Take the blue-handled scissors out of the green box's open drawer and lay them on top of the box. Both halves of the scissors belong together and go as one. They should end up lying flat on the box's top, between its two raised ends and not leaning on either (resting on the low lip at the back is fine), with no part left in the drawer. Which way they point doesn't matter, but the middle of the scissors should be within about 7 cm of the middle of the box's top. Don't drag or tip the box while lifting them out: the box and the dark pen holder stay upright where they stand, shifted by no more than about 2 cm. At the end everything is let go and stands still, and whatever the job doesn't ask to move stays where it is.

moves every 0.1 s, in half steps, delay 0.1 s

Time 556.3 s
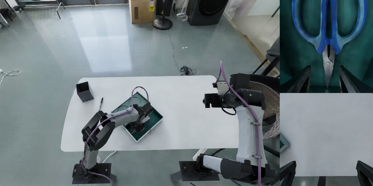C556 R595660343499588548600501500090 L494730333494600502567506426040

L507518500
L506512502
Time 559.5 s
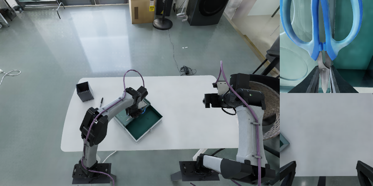C556 R595660343499588548600501500090 L488712350494600502568506427015

L477482538
L484484528502506497490
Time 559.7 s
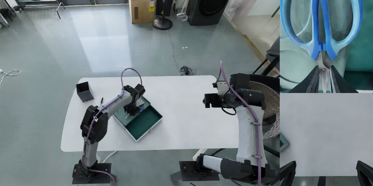C556 R595660343499588548600501500090 L485713353494600502569506427015

L488484523502506497490
L488486523
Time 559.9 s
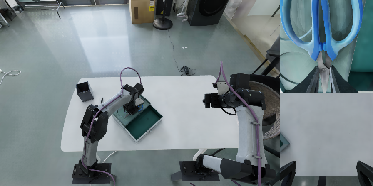C556 R595660343499588548600501500090 L484714354494600501568505427015

L489488524
L493488527504502495490
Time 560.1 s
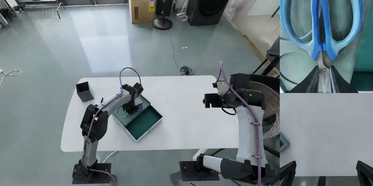C556 R595660343499588548600501500090 L483715355493600500567505426015

L494488528506500495490
L495486526506500495490
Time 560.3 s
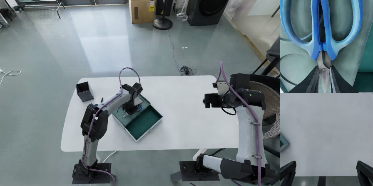C556 R595660343499588548600501500090 L482715356493600500567505426015

L498484523506500495490
L497484520504500495490
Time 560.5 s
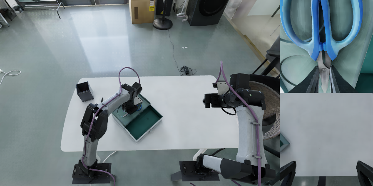C556 R595660343499588548600501500090 L482716357493600501567505426015

L498482516
L498482516
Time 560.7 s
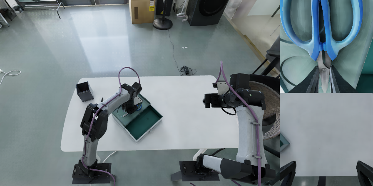C556 R595660343499588548600501500090 L482716357494600501567505426015

L498482513
L498482513
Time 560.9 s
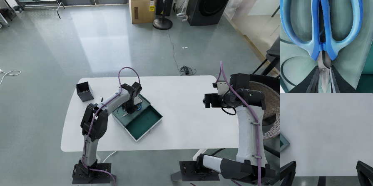C556 R595660343499588548600501500090 L482716358494600502567505426015

L499484512
L501486506
